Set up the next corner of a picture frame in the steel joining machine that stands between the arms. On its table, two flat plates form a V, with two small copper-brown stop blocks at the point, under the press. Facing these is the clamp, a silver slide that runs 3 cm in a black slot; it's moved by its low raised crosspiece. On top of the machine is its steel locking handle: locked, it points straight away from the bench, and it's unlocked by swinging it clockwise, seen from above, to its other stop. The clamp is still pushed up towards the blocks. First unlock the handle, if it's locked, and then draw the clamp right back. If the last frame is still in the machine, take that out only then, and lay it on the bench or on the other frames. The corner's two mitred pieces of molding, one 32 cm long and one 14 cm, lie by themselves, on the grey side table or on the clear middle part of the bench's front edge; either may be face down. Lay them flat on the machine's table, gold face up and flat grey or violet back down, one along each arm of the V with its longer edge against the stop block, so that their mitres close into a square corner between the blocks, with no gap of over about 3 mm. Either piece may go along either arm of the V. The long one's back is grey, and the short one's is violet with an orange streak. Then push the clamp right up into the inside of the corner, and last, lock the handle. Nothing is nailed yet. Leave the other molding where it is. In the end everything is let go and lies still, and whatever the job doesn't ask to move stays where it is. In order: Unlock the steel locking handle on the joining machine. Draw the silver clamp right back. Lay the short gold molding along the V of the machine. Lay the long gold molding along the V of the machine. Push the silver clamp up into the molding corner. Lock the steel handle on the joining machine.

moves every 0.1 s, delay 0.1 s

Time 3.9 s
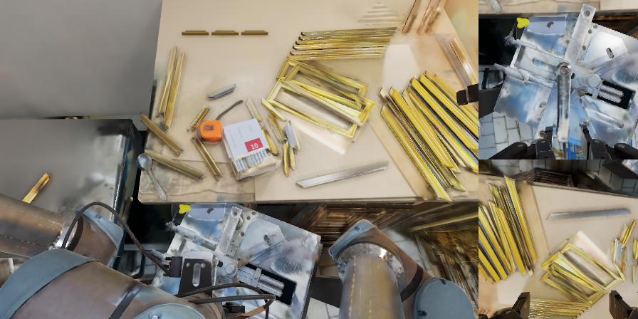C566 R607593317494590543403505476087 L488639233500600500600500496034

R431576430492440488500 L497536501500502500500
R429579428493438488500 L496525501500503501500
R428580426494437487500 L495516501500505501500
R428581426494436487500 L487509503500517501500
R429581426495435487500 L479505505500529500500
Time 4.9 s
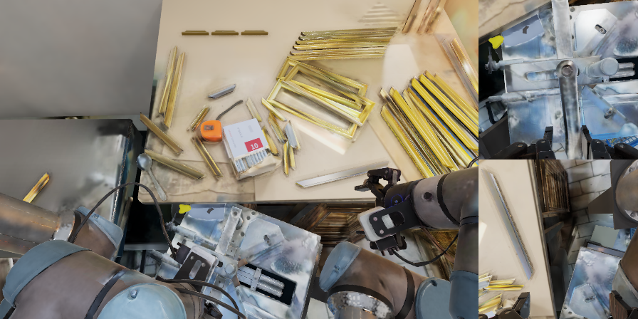C566 R564640275482598511501512401087 L477648238500600499580499440034

R438573432499440488490 L467502550501584500500
R438573431500440488468 L476502556501587500500
R437574430500439488484 L484502561501590500500
R435575429501438489500 L495501565501594500500
R434576429501438489500 L504501568500598500500
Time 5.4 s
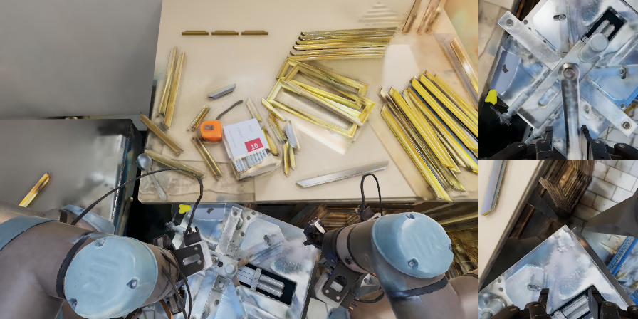C566 R545662255491600501562507422047 L470648251500600500520500402034

R436572441501447491500 L516501567500602500500
R439568453501455492500 L527500567500605500500
R448556471501469494500 L531500560500599500500
R455546485501481496500 L533501553500592500500
R467531495501489498500 L531501545500579500500
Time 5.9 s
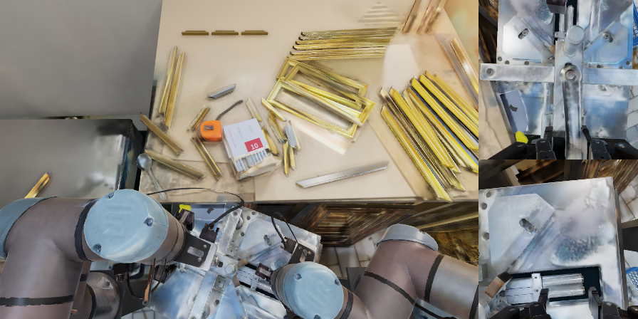C566 R527682241500600499591500459047 L473648263500600500453500412034

R478520499501495499500 L527501536500565500500
R487511501 L521501527500549500500
R493505501 L515501519500534500500
R496502501 L509501511500520500500
R497500501 L505501506500510500500
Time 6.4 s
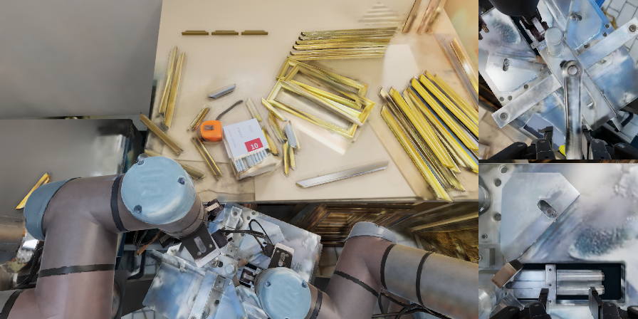C566 R522687241501600500593499463047 L480648271500600500414500449034

R498500501 L502501503500505500500
hold
hold
hold
hold
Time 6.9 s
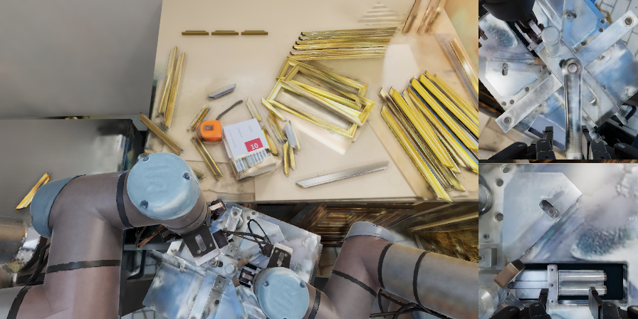C566 R521687241500600500593500463047 L481648272500600500412500452034

hold
R499505500 L499499500
R498510502 L499498500
R496520502 L498490499
R496528503 L497481499
R497529502 L497468499
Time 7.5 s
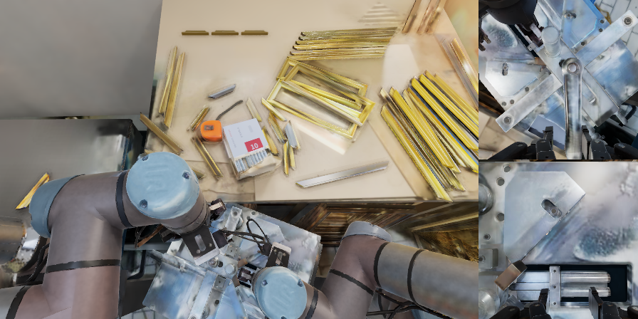C566 R520690242500600501593500463047 L481647272500600500412500452034

R498528501 L498457499
R500521500 L497463499
R501515500 L496472500500498500500
R502509499 L481483502500490500500
R503506499 L466491504499483499500
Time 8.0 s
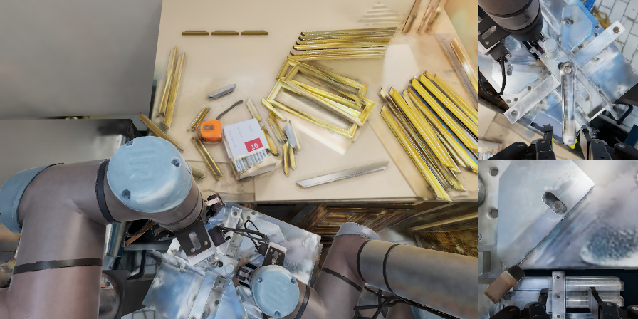C566 R519696242500600501593500463047 L480637272500600500412500452034

R507503497 L439499509498469498500
R511502496 L416506512498457497500
R515501494 L399515515497448496500
R518500493 L389522517497442496500
R519500493 L385529518498439495500
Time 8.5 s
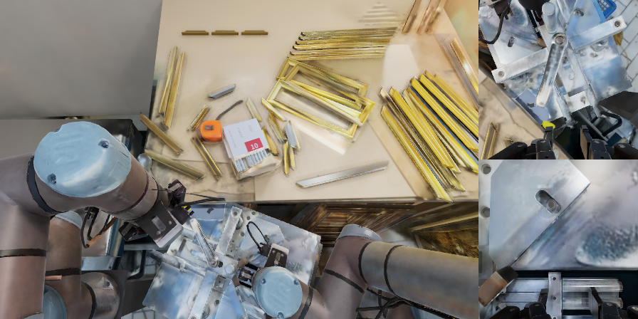C566 R522697241500600500593500463047 L458638276504600499438501422034

R519501493 L383534518498437495500
R516501494 L383538519499436495500
R513501495 L383541519500436495500
R509501496 L384543519500434495508
R506500497 L384544519501432495508
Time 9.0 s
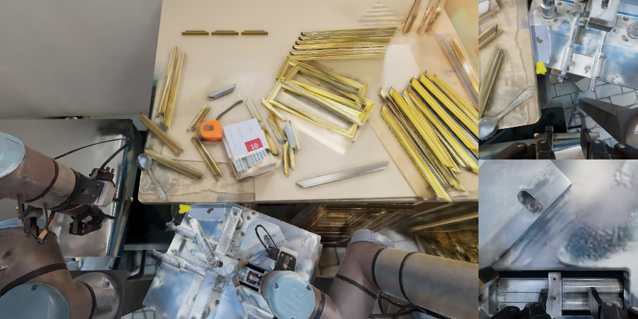C566 R526697240500600501593500463047 L423649283509600502499502400034

R504500498 L384545519502430495508
R502500499 L384545519502428495508
R502501499 L384546519502428495500
R502501499 L383546518503428495500
L382547518502443496500
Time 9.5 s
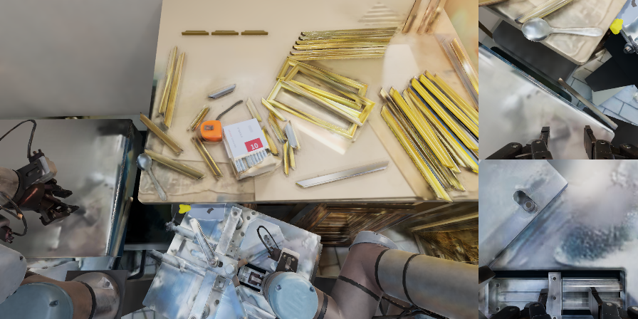C566 R527697239500600501593500463047 L389662291510599511567502426042

L382547517501457497500
L382547516500473498500
L382547517500484498500
L390544515500491499500
L398541514500496499500
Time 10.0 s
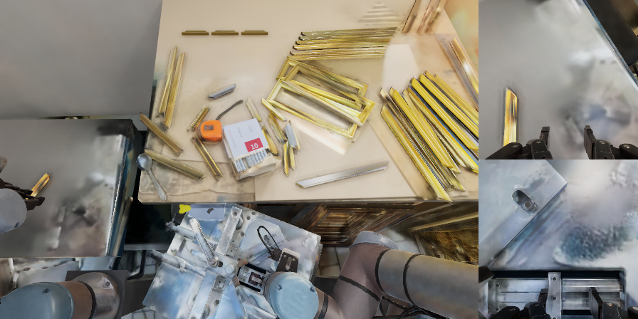C566 R527697239500600501593500463048 L357674297507599515589500454042

L422532510
L443523507
L465515504
L481508502
L491504501
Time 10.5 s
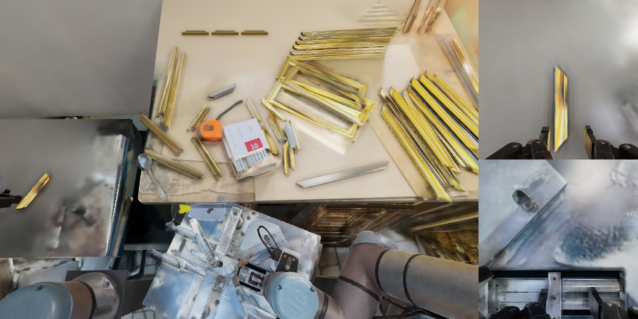C566 R527697239500600501593500463048 L334683300508599515590500456042

L496502500
hold
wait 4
L501502500
L501505500
L501515501
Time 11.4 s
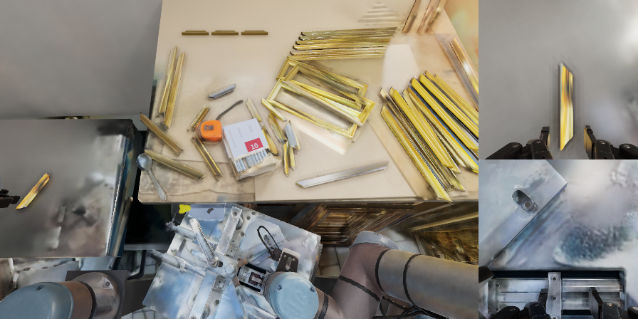C566 R527697239500600501593500463048 L333683300508599515590500456042

L503525500
L503533500
L504538500
L503534500
L503528500
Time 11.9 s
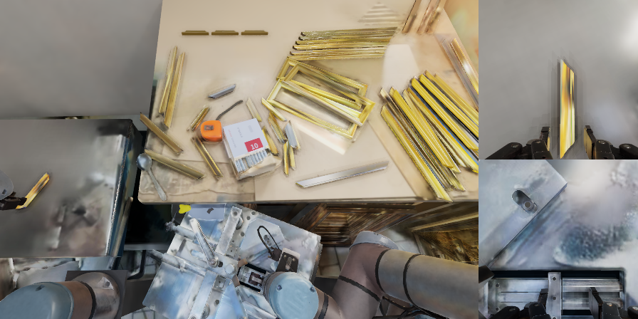C566 R527697239500600501593500463048 L334692300508599515590500456042

L502520500
L502513500
L501508499
L501504499
L501502499500499500460
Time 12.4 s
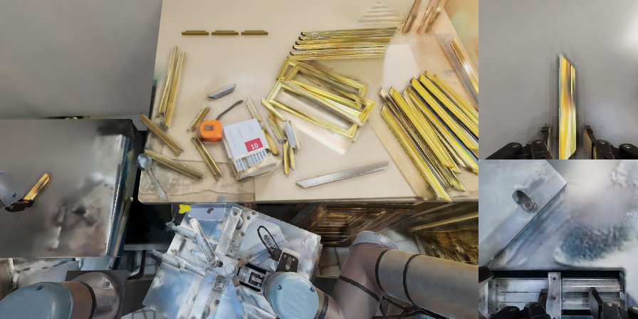C566 R527697239500600501593500463048 L334697301508599515590500456042

L501501499500499500460
L500500499500499500460
L500500500
L500500500500500500470
L500500500500500500481
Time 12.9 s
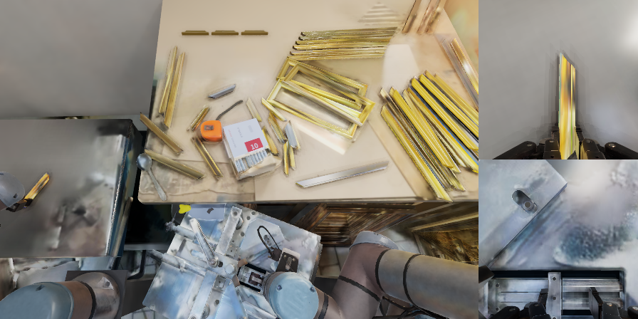C566 R527697239500600501593500463048 L334697300508598516590500457020

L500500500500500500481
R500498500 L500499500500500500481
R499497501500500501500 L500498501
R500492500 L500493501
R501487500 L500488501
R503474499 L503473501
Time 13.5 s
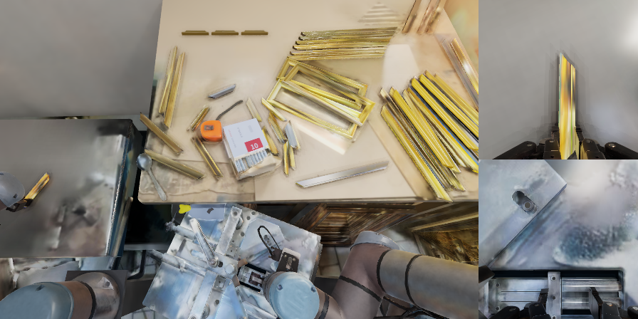C566 R527696239500600500593500463048 L334696300508599515590500457020

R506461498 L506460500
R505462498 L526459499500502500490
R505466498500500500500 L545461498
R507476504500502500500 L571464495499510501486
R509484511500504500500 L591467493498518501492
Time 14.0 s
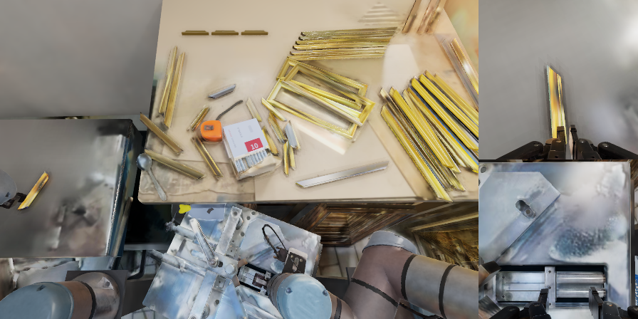C566 R529686238500600500593500463048 L341685300508599515590500456003

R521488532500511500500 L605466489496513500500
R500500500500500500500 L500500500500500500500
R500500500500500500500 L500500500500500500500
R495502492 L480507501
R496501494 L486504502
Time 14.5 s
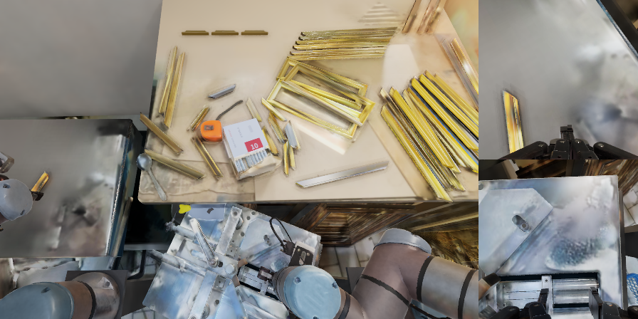C566 R531685241500600500592500460048 L356680299509599513586499449000

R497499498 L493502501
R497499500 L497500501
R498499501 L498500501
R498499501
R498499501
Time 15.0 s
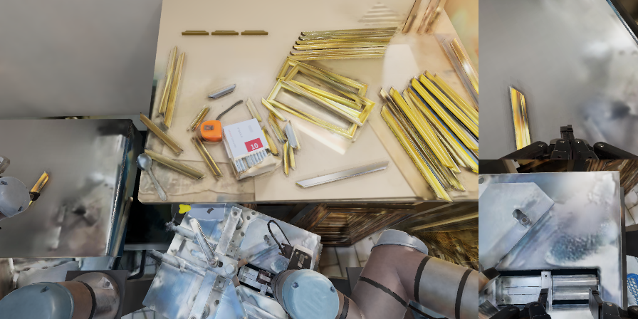C566 R531685240500600500592500461048 L353681300509599514586500449000

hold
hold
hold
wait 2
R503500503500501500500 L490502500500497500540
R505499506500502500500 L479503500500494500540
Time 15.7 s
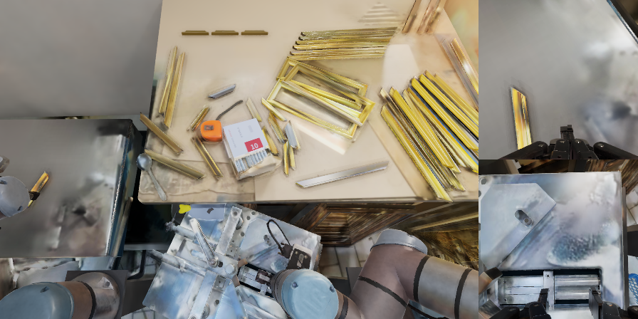C566 R530685240500600500592500461048 L353681300509599514586500449000

R515497521500507500500 L456507501501487500540
R526495535500512500500 L437510502501481500540
R540493555500520500494 L443510502501483500530
R551491571500525500494 L454508501501486500515
R559489582499529499494 L471506500501491500500
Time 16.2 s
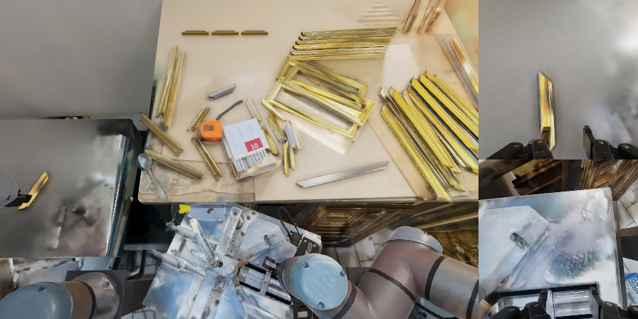C566 R537683251499600501587501450048 L339683301506599516592500462040

R564489588499531499490 L484503500500495500500
R567488591499533500500 L492502500
R568487593499533500500 L496501500
R568486595500534500500
R568486595500534500500
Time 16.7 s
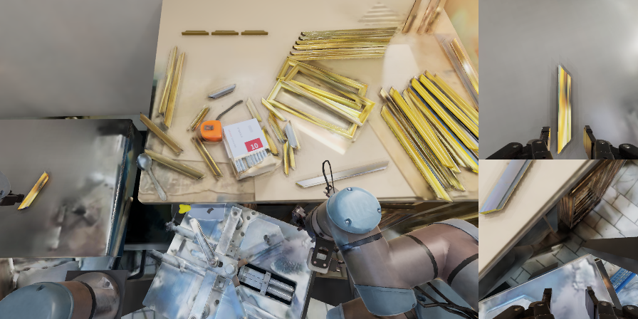C566 R556679278500600500566500425037 L335684301506599516594500466042

R569487595500534500500
R569487595500534500500
R564488588500531500500
R558489580500528500500
R544492561500521500500
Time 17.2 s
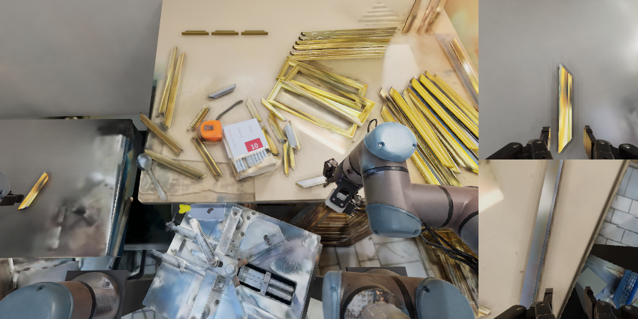C566 R574675304500600500539500408037 L335684301506599516594500466042

R532495543500515500500
R520497526500509500500
R511499514500505500500
R506499507
R503500503
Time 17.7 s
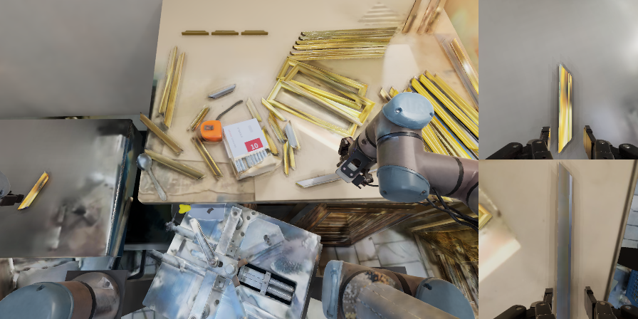C566 R583674316500600500525500403037 L335684301506599516594500466042

R502500502
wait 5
R499502499 L500502500
R500505500 L500505500
R500515500 L501515500
R500525500 L501525500
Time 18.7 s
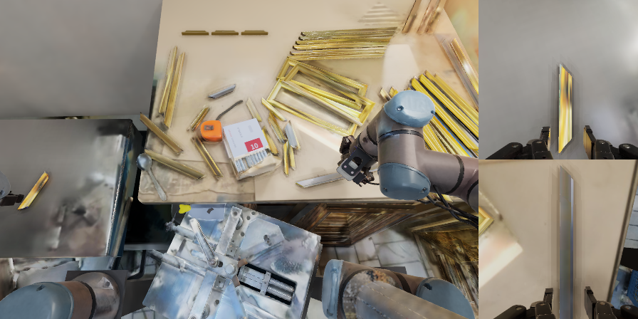C566 R584674317500600500524500403037 L335684301506599516594500466042

R500533500 L501533500
R500538500499501500500 L501538500
R500534499 L501534500
R500528499 L501528499
R500520498 L501519499
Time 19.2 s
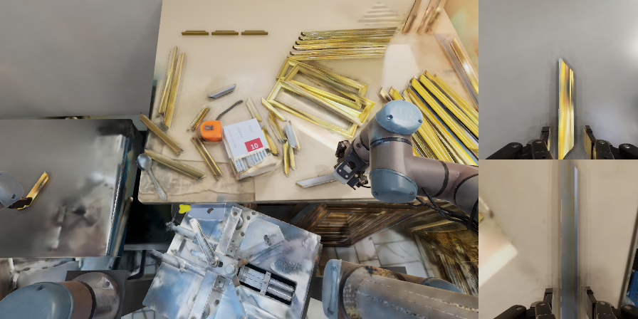C566 R584683318500600500523500403037 L335693301506599516594500466042

R500513498 L500513499
R500508498 L500508500
R500505499 L500504500
R500502499500500500462 L500502500501500500460
R500501499500500500462 L500501500501500500460
